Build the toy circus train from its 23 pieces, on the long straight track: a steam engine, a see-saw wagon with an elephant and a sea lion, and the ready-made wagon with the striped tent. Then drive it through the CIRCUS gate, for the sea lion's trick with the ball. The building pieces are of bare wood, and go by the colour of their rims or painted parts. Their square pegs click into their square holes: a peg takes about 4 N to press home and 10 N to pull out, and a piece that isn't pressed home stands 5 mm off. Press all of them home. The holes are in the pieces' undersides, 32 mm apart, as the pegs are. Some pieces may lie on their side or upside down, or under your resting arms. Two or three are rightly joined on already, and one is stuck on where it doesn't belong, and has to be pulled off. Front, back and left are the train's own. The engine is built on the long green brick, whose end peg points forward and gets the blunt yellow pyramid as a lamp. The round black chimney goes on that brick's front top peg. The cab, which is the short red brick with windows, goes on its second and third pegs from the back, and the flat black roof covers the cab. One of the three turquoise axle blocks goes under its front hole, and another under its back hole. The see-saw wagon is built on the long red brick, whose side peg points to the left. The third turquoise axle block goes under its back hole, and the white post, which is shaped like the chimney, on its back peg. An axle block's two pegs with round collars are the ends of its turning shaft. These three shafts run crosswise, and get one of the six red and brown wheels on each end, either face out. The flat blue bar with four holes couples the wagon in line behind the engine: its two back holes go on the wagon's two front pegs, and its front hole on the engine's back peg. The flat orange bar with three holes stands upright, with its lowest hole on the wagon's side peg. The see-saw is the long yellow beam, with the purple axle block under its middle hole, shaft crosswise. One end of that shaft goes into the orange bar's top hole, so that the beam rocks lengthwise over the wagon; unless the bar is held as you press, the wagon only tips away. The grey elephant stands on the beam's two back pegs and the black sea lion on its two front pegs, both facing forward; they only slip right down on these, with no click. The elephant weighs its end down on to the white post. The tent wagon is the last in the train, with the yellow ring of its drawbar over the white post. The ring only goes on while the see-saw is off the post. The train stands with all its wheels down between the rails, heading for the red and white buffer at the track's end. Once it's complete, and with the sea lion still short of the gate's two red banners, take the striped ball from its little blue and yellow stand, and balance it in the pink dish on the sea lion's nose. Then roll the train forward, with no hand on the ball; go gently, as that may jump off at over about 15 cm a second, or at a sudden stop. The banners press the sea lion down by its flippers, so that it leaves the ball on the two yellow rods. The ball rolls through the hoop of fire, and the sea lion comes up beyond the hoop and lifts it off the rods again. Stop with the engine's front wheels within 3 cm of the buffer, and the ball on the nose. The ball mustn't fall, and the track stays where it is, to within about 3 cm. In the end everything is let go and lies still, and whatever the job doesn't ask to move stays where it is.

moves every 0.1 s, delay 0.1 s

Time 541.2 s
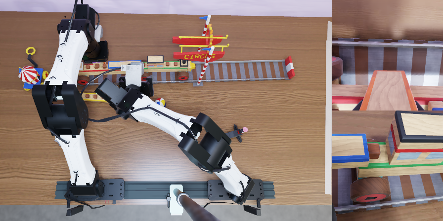C573 R479702341523556579597479487070 L438708361499599517600500505031

R493507506502501491500 L510478508509502500490
R495508504502501491500 L511479507509502500490
R497508503502501491500 L510479508509502500490
R498508502502500492500 L510479508508502500490
